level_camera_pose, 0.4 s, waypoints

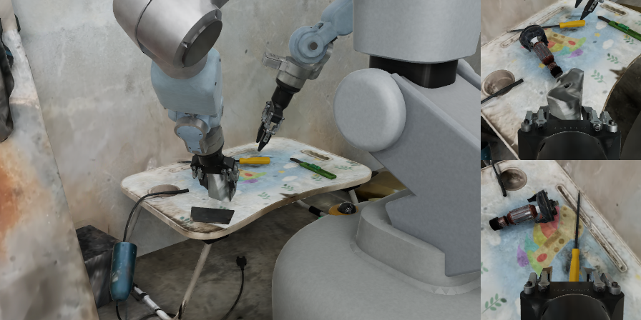R 52 511 1422, -39 92 7, -6 -10 99, 51. L -45 521 1155, 12 81 58, 98 0 -19, 55. Camera 581, 0 37 93, 100 0 0
R513628605461592507494490599051 L489630539512581558598500481055

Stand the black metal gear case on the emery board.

R512630610463592512503488599046 L486632532507581558599500490014
